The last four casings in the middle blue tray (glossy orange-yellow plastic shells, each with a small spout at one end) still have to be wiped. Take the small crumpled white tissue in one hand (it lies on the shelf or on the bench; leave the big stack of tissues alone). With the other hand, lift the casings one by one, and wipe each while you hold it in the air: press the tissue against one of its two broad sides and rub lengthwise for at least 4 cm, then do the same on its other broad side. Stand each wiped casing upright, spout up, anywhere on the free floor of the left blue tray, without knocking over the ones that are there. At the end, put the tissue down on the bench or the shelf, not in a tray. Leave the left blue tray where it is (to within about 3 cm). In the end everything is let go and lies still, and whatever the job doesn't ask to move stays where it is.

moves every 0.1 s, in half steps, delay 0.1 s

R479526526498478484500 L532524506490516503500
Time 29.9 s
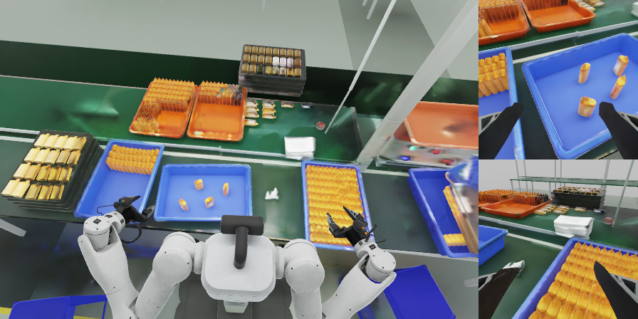C557 R604761358469529590594500533082e572770252 L404760366533559574591501458083e413761259

R460552550496456469500 L561550509481534508500
R437566567492440467476e620454523 L584566518473548509475e415430522
R427572572490434467476e638438541 L596570524467554508475e393412549
R413578568485432474487 L601564534463560506486
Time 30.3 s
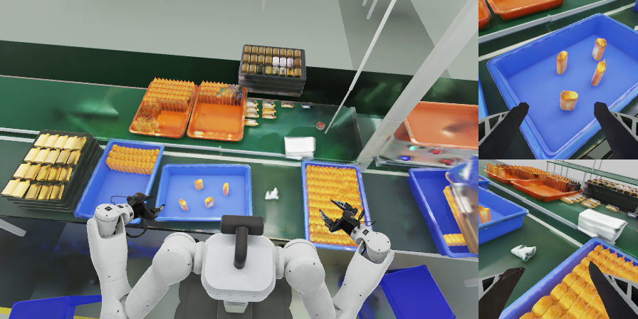C557 R595771369448540576577483562066e586765257 L417770370546569555578498437066e403754264

R409572566482434480500 L599550548464560500500
R404562563480438485500e618418623 L578522570461544507500
R400556558477442489500e605398646 L558502584460530517500e435306708
R402558557474444481500 L519506557469504543500e472328650
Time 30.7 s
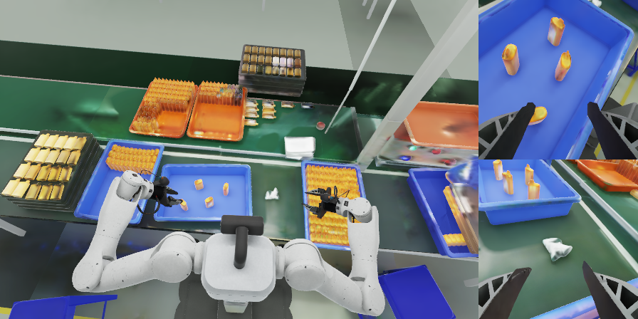C557 R572785383425557535533486593059e610752281 L438777383559580512551475417059e384729294

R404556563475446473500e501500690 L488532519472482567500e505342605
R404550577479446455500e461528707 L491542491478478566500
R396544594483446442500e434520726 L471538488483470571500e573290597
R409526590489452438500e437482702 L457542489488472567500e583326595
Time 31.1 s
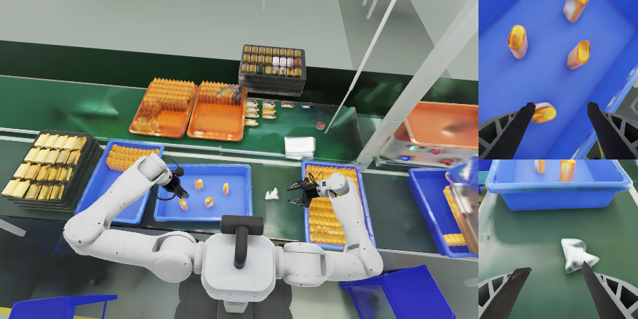C557 R560796391431571508508496600059e613749305 L439783385530595504566482427059e384703314

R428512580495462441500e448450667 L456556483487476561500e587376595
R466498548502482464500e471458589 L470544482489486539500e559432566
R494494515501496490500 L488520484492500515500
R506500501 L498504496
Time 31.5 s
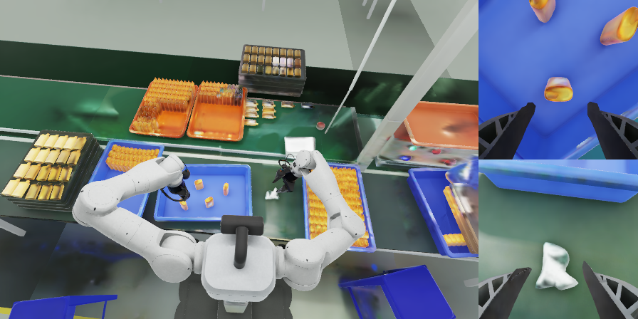C557 R548799402455589494487500599059e604745332 L433790384501600500577500436059e395683327

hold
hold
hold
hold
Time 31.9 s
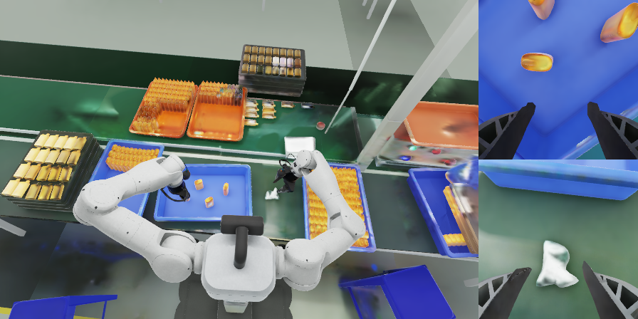C557 R549799402455589494487500599059e604745332 L433791384500600500577500436059e396682328

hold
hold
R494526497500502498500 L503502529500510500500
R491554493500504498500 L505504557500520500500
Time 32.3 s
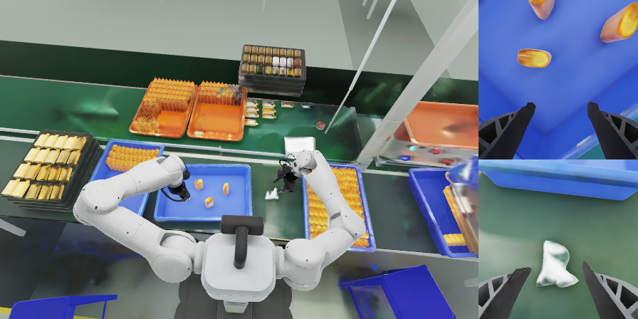C557 R549799402455589494488500599059e604745332 L433790385500600500576500435059e397682329

R485570488 L505506571502524500500
R483570490e498508498 L503508571500524502500e569472565
R485562494e498500502 L501522540500514502500e560476552
R493552495 L493536511499504506500
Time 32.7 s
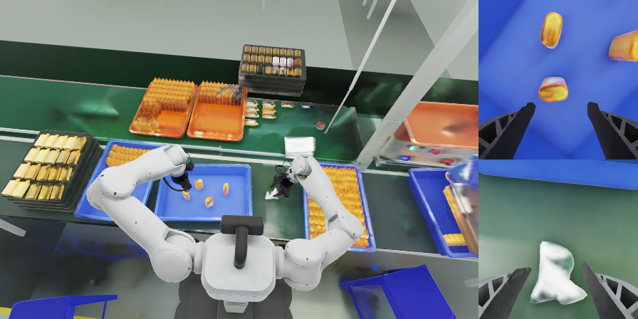C557 R546812401455589495489500599059e603748331 L435791398501600501565500424059e405680339

R496534500 L495552493
R494526497 L498558498
R496518500 L500558496e517520528
R496512500e504490502 L500556496e517518528
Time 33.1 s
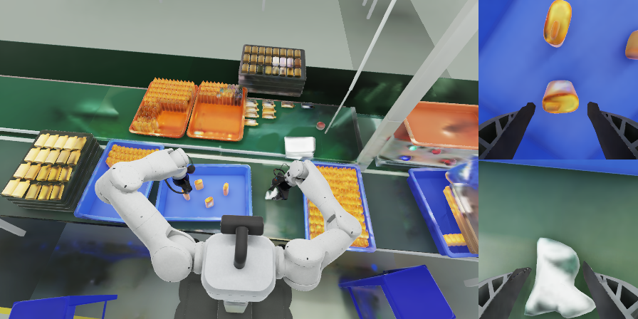C557 R545818401455589495489500599059e602748331 L435801399500600501564500424059e408682345

R498508500e508486503 L497546496
R506504501 L498540496
L502526498
L500518498
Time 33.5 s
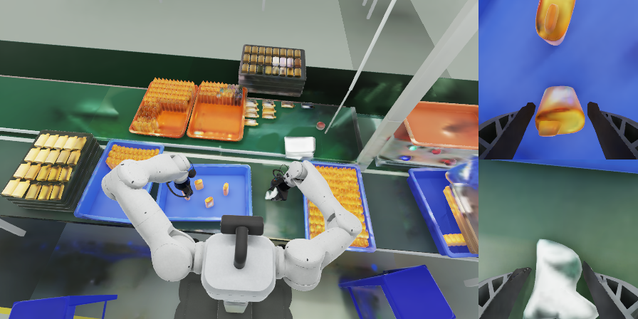C557 R544820401455589494489501599059e603747332 L434810398499600500564500424059e411686349

R500500500502502500460 L502508500500500498460
R500502500502502500460 L500504500500500498460
R498504498500500500460e504490502 L500502502500500500460
R498502498500500500460e503490504 L500502500500500500461e506496503
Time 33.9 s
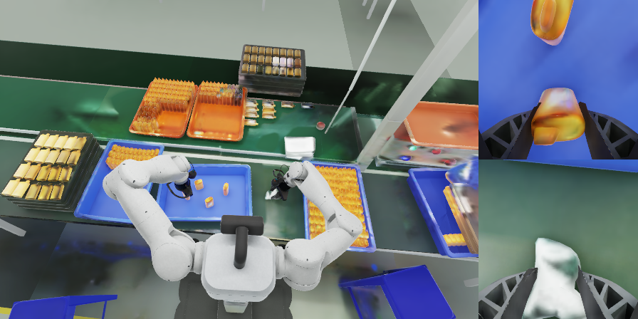C557 R545820401455589495489500599041e603747332 L435811398500600500564500424040e411687350

R502502498500500500460 L500502500500500500461
R500502500500500500460 L500500500500500500461
hold
hold
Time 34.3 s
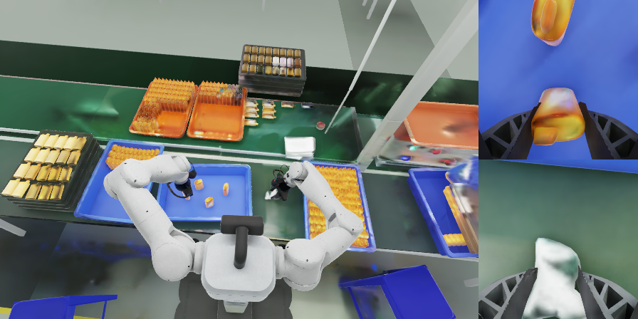C557 R544820401455589495489500599041e604745332 L435811398500600500564500423040e411686350

hold
R500466500 L500460500
R500432500 L498422500
R498398504 L499386508
R495386505502502502490 L499374508
R470390500503518510490 L516380518503486488490
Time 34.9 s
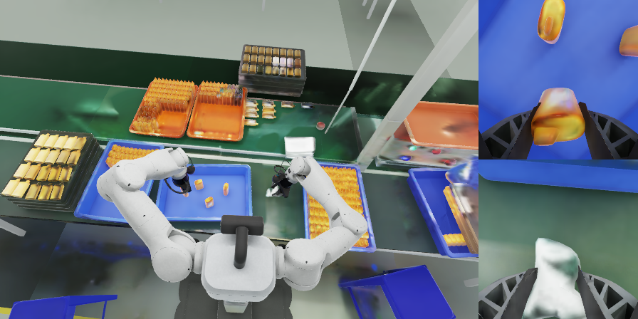C557 R544806400455589494490501599041e606742331 L435796397500600498565498424040e411678344

R444400495502534518490 L529394526501472476490
R421428484499546526490 L546434534499456462490e496488483
R406450480496554532490 L558470539496444453490e494506499
R398468478489554527490 L552492535492442453490
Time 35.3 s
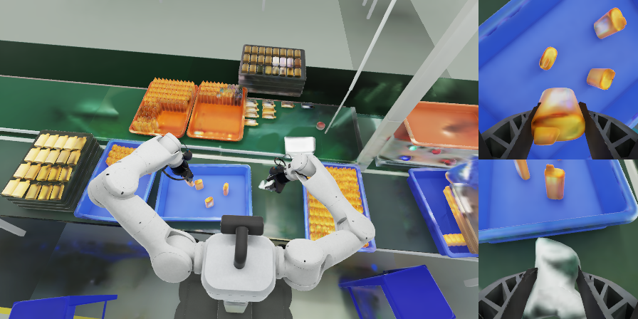C557 R532788400443581509519502598041e609741327 L443778402523597499579481442040e409673337

R395468483483552522490 L554496533492442451490
R386466492477548519490 L559496531492444451490
R389468499472544515490 L561494532492444451490e482522500
R388472513463550506490e464442594 L559496531490442450490e480524498
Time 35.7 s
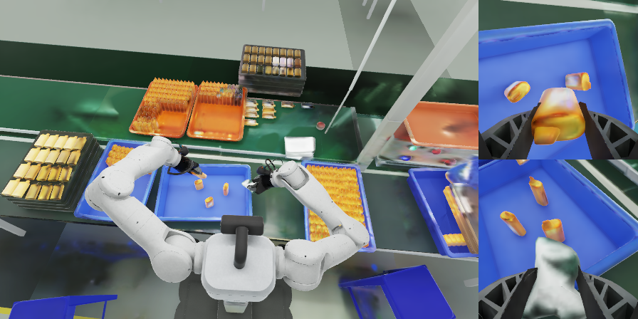C557 R512782398435573521550519585041e606747326 L456776410554583511583448479040e404679337

R372472513451556504490e434458615 L555498527490444450490
R366476512443556501490e412456624 L555498525492448453490
R366480512438554496490e396450628 L554498523491450455490
R382488506440546493490e395448616 L546498518492460463490
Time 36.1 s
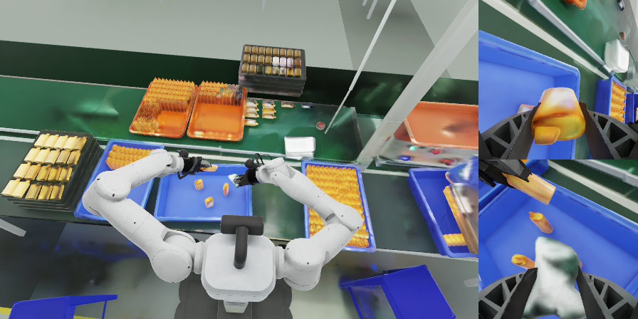C557 R495776402434571524565537566041e600742338 L468775417571561535561422514040e399685336

R399492502445538491490e399450599 L537500511492468469490e452574478
R439496501465522492490e432464562 L522498505496484483490e458562479
R479494504493506495490 L508498499499494492490
R501498506
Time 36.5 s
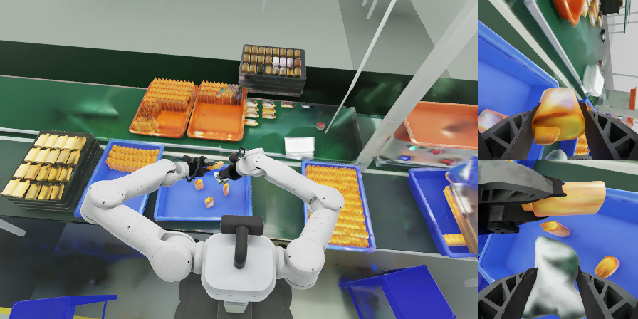C557 R479775403440579516577550540041e586736353 L473775420573550546543414526040e393694334

hold
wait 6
R490498515502494502490
R480496532506488503490
R482496536504494502490
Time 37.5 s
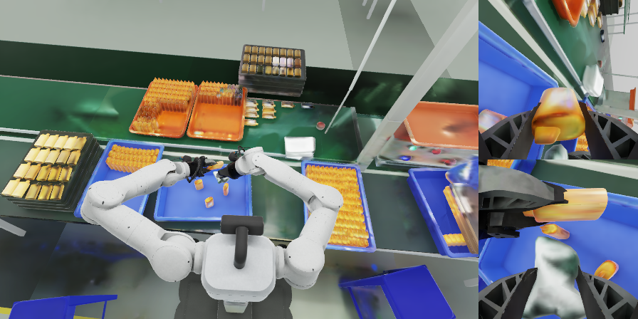C557 R478775405440578515575549543041e585735354 L474775420573550546543413526040e393695334

R484498528
R492498515e493482509
R499498508e500482504
R502498504 L502498496
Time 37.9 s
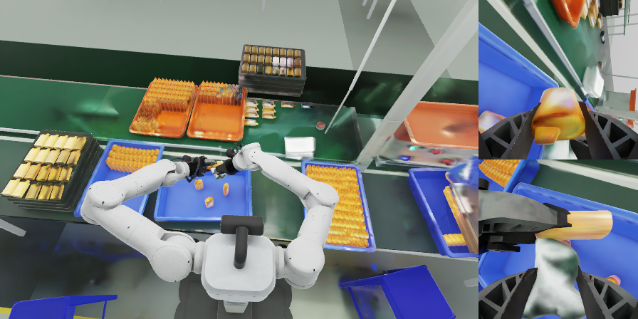C557 R475775409439578515574549545041e581734356 L473775420573550547543414526040e393695334

R502498504
R502498504
R502498504
R502500504
R502500504
R511504509
R518510514
R530518522
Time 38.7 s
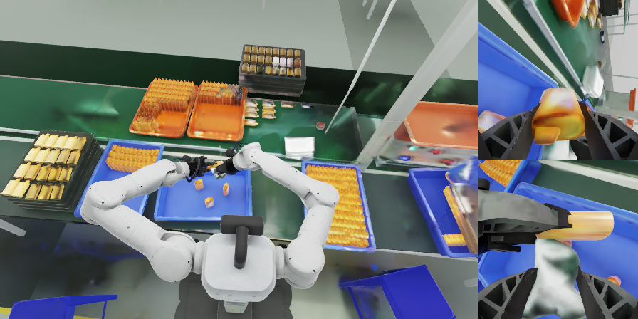C557 R475774409438577514573550546041e582733356 L473774420573550547543413526040e393695333

R541526531e517490494
R550534538500506496490e521486492
R553532541500506496490
R548526536500506496490
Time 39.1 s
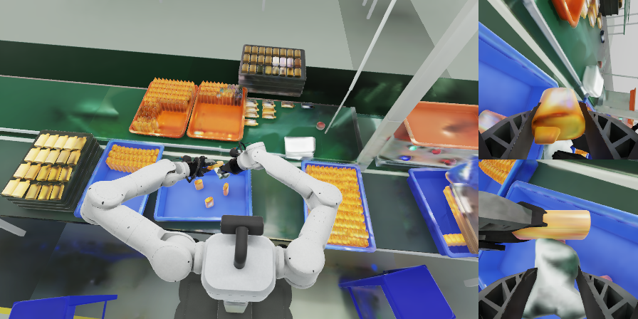C557 R480778411437577513572551547041e584732355 L473774420573550547543413526040e393695333

R543524531500506496490
R527516523502506498490e510486497
R518508516502506498490e508484499
R516506514502504496490
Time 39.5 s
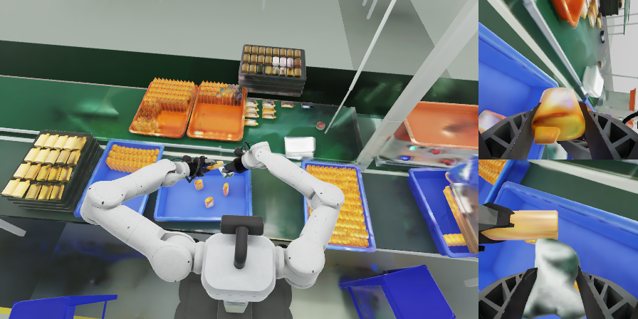C557 R485781415438577513573551546041e586732354 L473774420573550547543413526040e393695333

R513504512
R511502511
R511502511
R511502511
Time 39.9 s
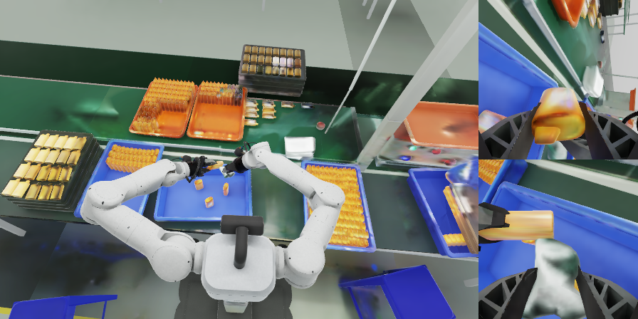C557 R485781415438577514573551546041e587731353 L473774420573550547543413526040e393694334

R509502511
R523504493 L500500498521516513490
R535504474 L500500498541530525490
R527504475 L496502503564542540490
R507502479e517480494 L495500507579552550490e498504500
R501502488e508476501 L497498506584556553490e500502500
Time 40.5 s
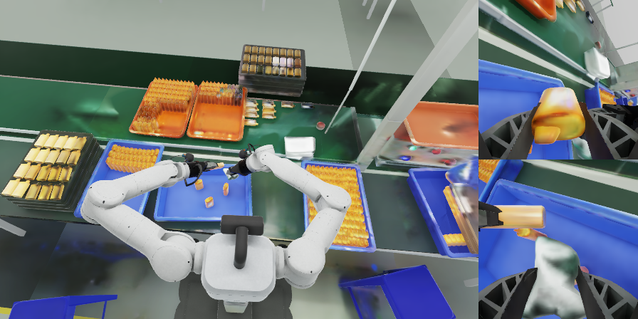C557 R490782412439577515574550545041e591731351 L474775419574550545563425481040e393694334

R504500497 L495496507587554551490
L496500503584556553490
L498496504584558553490
Re502480502 L497496506586558553490
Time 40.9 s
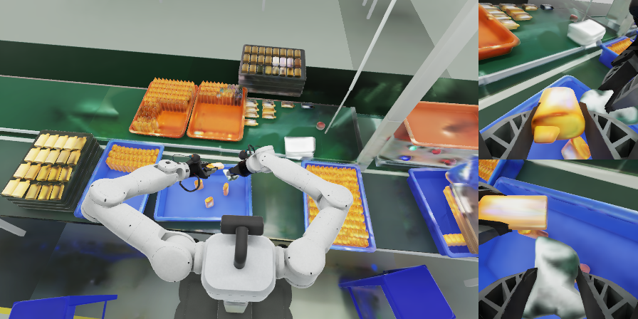C557 R490782411439578515574550545041e592728351 L474775419574550545560483422040e395692335

R498500498e502476504 L495498505586556553490e509488507
L497498506586558553490e505492505
L497494506588558553490
L498498504586558553490
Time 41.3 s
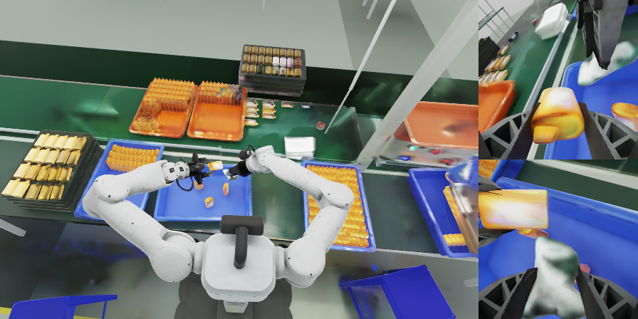C557 R490781411439578515574550545041e592725351 L474775419573550546514555417040e397689337

R498500498 L500496502581556550490
Re500476504 L500496502551534530490e494504497
R493498511e491476511 L498496504538526523490e491510493
R489500523 L498496502547532528490
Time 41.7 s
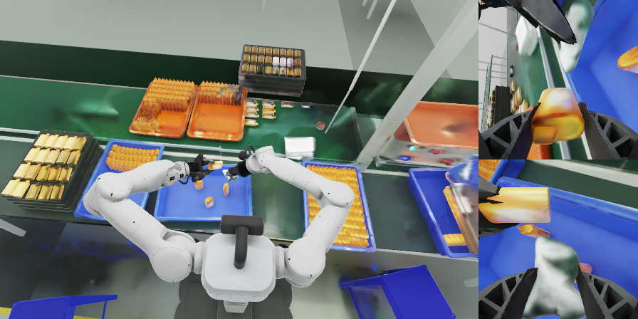C557 R489782411439577515574550545041e592724352 L474775419573551546470584455040e398688337

R483500526 L498496504530518518490
R485500526 L498498502508504503490
R492498517
R497498508 L498498504
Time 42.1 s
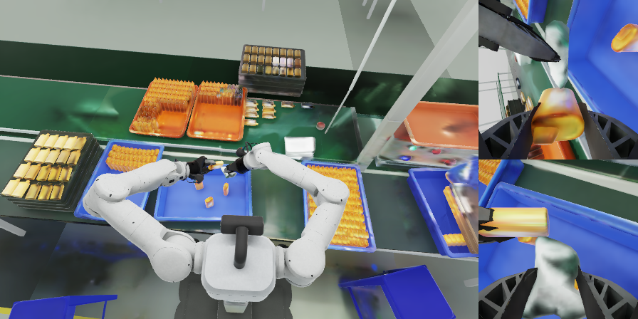C557 R487782415439578515574550545041e588723354 L474775419573550546457587474040e398689337

L498498504
hold
hold
hold
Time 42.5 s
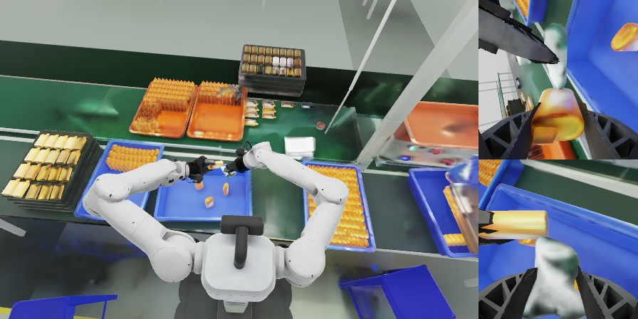C557 R487781416439578515574550545041e588723355 L474774419573550546457587474040e398689337

hold
hold
R498500504
R495500507
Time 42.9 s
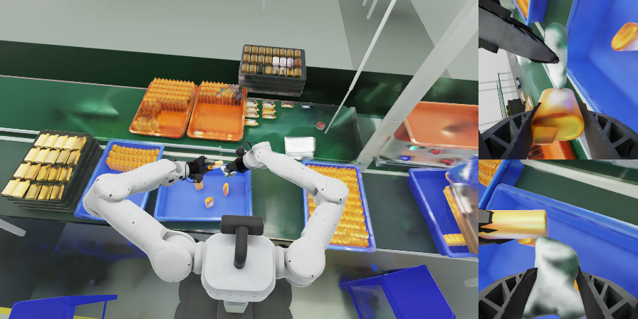C557 R486781416439578515574550545041e587722355 L474774420573550546458587474040e398689337

R495500505
hold
hold
hold
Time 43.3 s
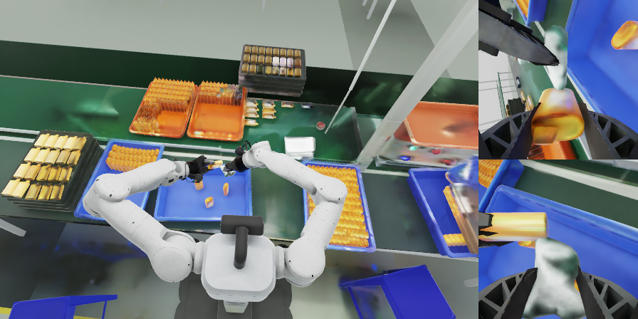C557 R486781417439578515574550545041e586722355 L473774420573550546457587474040e398689337

R500500502
R497500506
R490496499
R483490494
R472480484e489474507 L502500496
R460472477e487470508 L504500497
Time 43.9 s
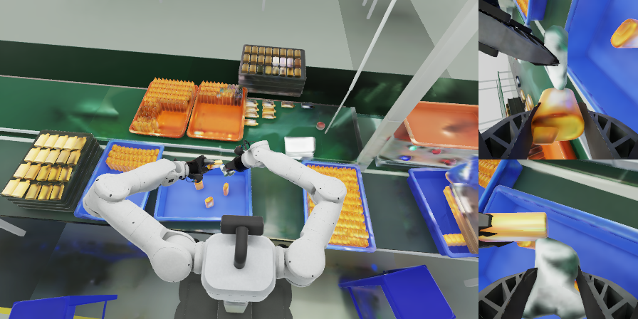C557 R485781416440578515575549544041e585722356 L473775420573550547457587474040e398689337

R457468475 L505500495
R458470477 L505500495
R462472479 L505500495
R466474482 L505500495
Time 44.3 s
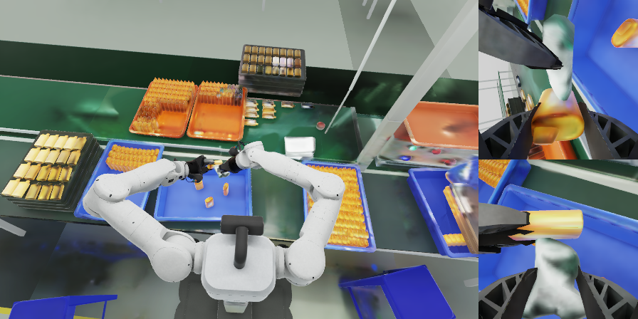C557 R478777412440579515575549544041e583718357 L473774420573550547458587474040e398689337

R479480491 L504502497
R486486496 L502502496
R492488499 L502502496
R492488499 L502502496
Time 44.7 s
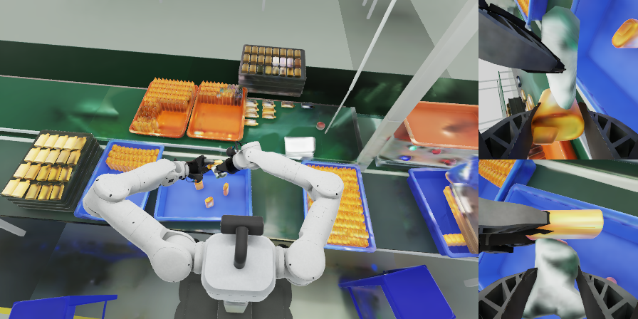C557 R476776411440579515575549544041e583717357 L473774420573550547458587474040e397688336

R492490499 L502502496
R492490499 L502502496
R492490499 L502502496
R492490499 L502502496
R521490474 L461492489492494503490
R552492452 L419480484485486504490
R583494460 L383486488477466509490
R590492471 L371500484468452514490
R595490479 L370504478466448516490e474490418
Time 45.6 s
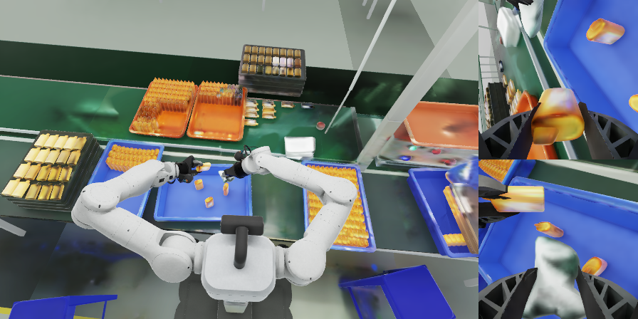C557 R487774404439578515574550545041e594716350 L456775416562561549459578453040e393686326

R597488482 L367504480466448516490e482490431
R597486482 L371502480467450510490
R597486484 L368504478466452512490
R592488485 L362506473466452514490
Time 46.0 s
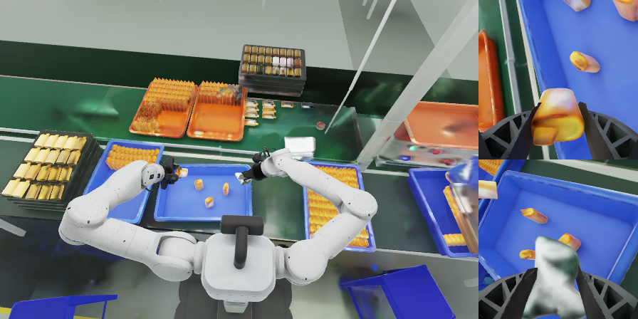C557 R507772400439578515574550545041e607716338 L430778410537580547476557421040e391682314

R590488485 L363506469468452514490
R576488487 L361504465470454513490e502494486
R562490489 L363504463471454509490e495504489
R531496492 L369502464473454505490
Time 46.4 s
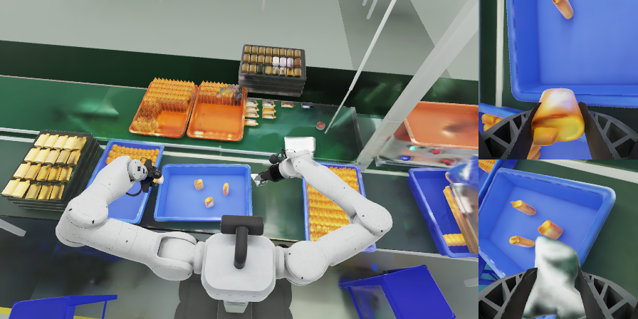C557 R524770398439578515574550545041e614716327 L402780402516593534502534406040e393677312

R510500497 L368502460473456505490
R498502496 L366502456475456505490
Re500484500 L367500454475456505490
Re500480500 L367502450475458503490e484532514
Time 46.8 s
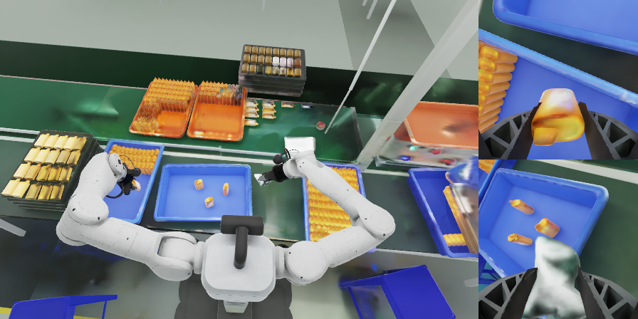C557 R527769397439577515574550545041e616716324 L376780393505598519531517406040e392679314

L367504450477458503490e481542520
L379526455480460502490
L388546458479462504490
L431590467486476502490
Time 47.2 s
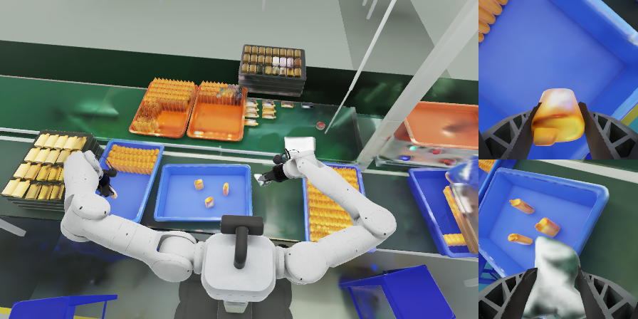C557 R527769397439578515574550545041e616714324 L351782385500600505556504417040e390687319

Re498478500 L472620482492490501490
Re498476500 L494612485494498499490
L496590485e492554515
L497560490e493540507
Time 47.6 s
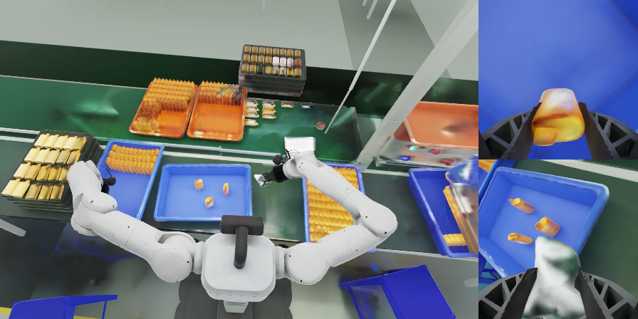C557 R527769397439578515574550545041e615711324 L345802383499600501562501421040e388698326

L497542492
L495526493
Re498478500 L497518496
Re498476502 L496510498
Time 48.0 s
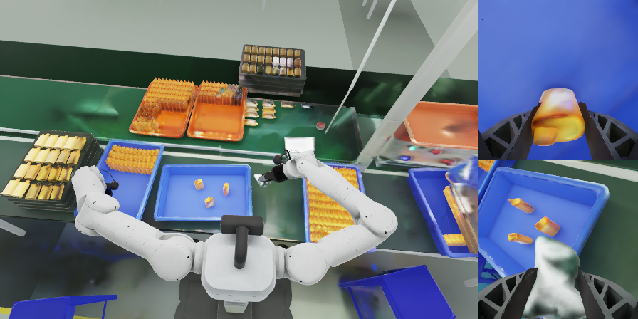C557 R527769397439577515574550545041e615711324 L345810381500600500562500421040e388704328

L496506500
L496502500
hold
hold
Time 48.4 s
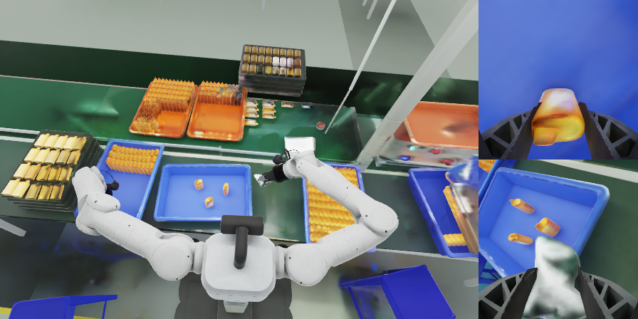C557 R527769397439578515574550545041e615709324 L345811382500600500562500422040e388705329

hold
hold
hold
hold
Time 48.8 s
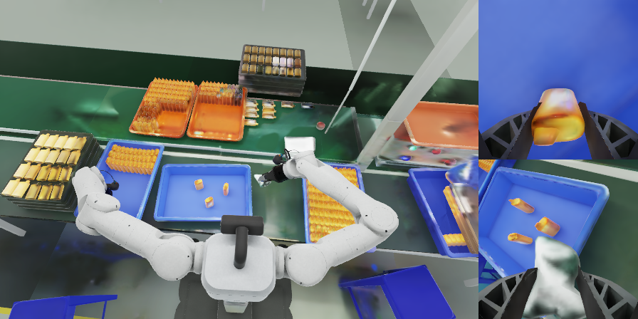C557 R527769397439578515574550545041e615708324 L345811382500600500562500422040e388705329

hold
L498500500500498500519
L498500500500498500519
L498458498500500500516
L500412500
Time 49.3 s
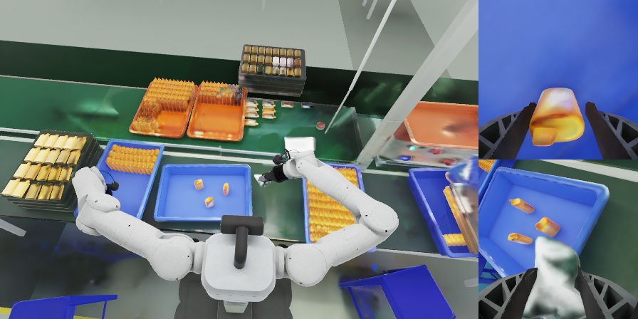C557 R527769397439578515574550545041e615708324 L345810381499600499562499422056e388703328

L514380514504502498500
L528370519506504499500
L571410527506514501500
L611454534504522500500e503462462
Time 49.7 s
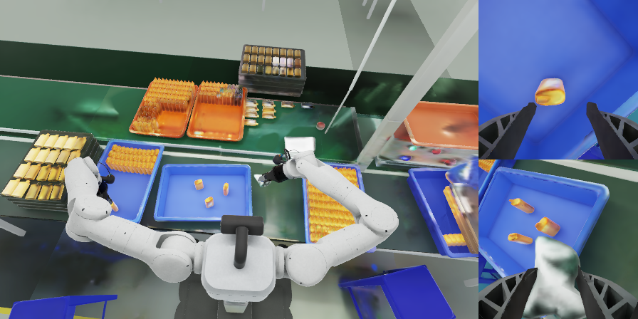C557 R527769397439578515574550545041e615708324 L351789382499600499559500419057e387693320

L634484528502526498500e501478474
L637492531502526496500
L634494526500528498500
L634494526500528500500
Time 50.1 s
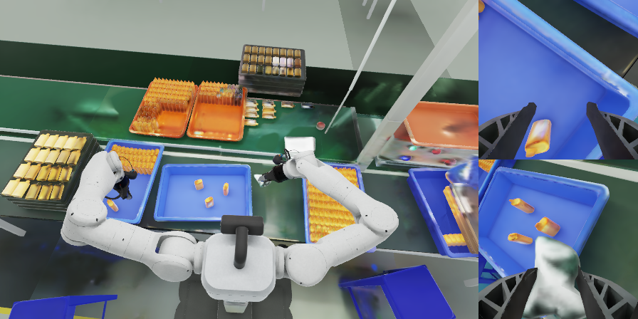C557 R527769397439578515574550545041e615708324 L375787386500600500546500411057e388688317

L634498522500526500500
L635500520500526500500e511498527
L633500518498526500500e514500538
L635502520498526500500
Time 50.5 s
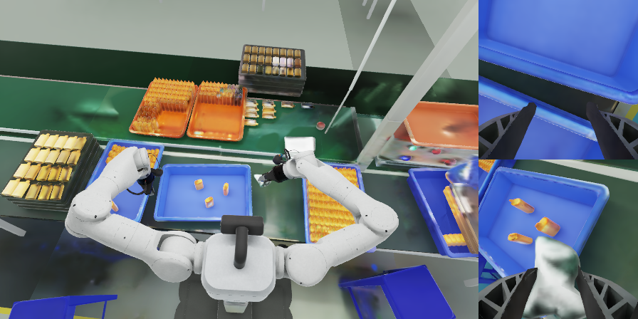C557 R527769397439578515574550545041e615708324 L402787392500600501529501404057e392685322

L633504520498526500500
L633504518498528500500
L633504518498528502500
L633504518498528502500
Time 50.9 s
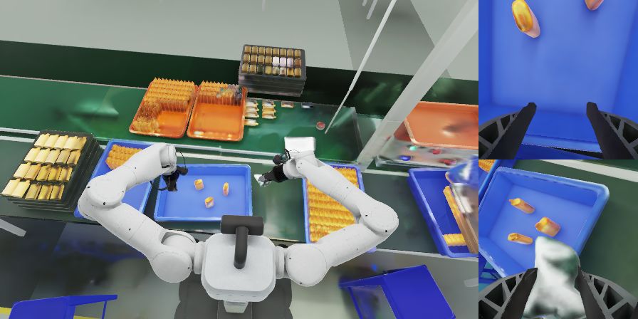C557 R527769397439578515574550545041e615708324 L429786397500600501511501401057e399683334

L633504518498526502500e558504571
L631504518498526502500e562510570
L635504518498526500500
L635504518498526500500
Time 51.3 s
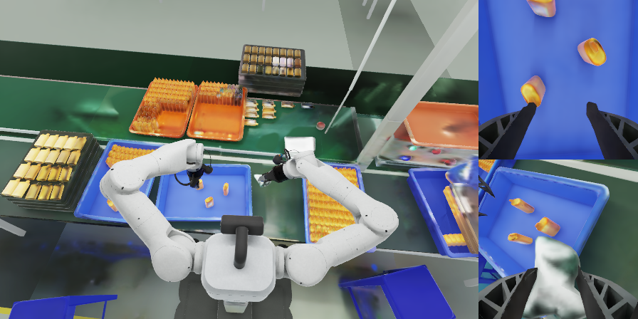C557 R527769397439578515574550545041e615708324 L456786401500600500493500400057e412682347

L629504520500526500500
L625506517500526502500
L593522511498518502500
L566538506498512500500e546536534
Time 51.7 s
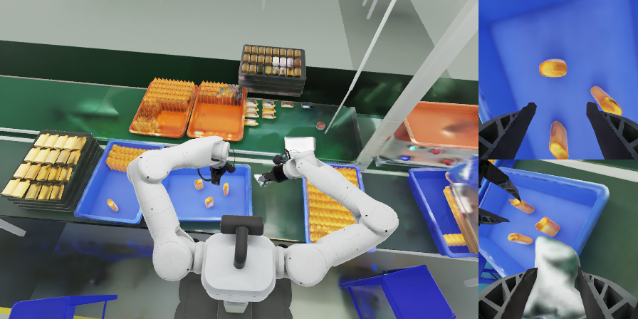C557 R527769397439578515574550545041e615708324 L483788406500600501474501403057e429684359

L528530501e518528518
L510512497
hold
hold
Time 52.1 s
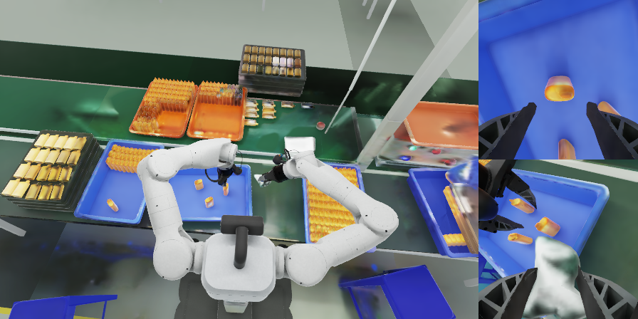C557 R527769397439578515574550545041e615708324 L486792406500600500472500404057e433688362

hold
L500516498
L498534496500498500500
L497556496
L497570496
L497570496
